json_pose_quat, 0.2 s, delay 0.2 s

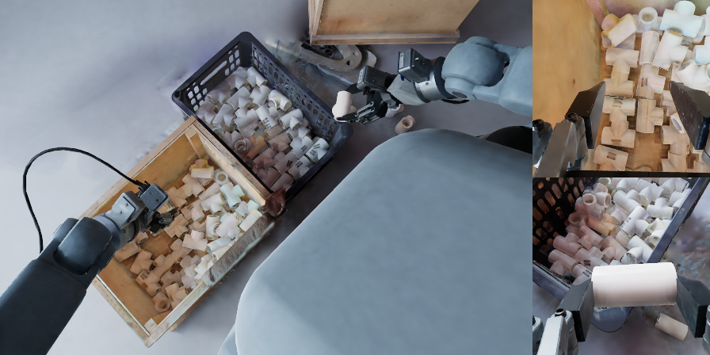R 245 -340 285, 49 37 -79, 58 -82 -3, 60. L 381 89 212, 10 -47 -88, -99 -5 -9, 52. Camera 108 38 1188, 15 -15 -98, -70 -71 0
{"right": {"position": [0.245, -0.340, 0.285], "rotation": [0.112, -0.902, -0.281, -0.308], "gripper": 0.060}, "left": {"position": [0.381, 0.089, 0.212], "rotation": [0.138, 0.694, -0.675, 0.208], "gripper": 0.052}}

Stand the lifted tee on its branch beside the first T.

{"right": {"position": [0.218, -0.384, 0.249], "rotation": [0.084, -0.926, -0.218, -0.297], "gripper": 0.020}, "left": {"position": [0.383, 0.102, 0.184], "rotation": [0.082, 0.705, -0.678, 0.189]}}
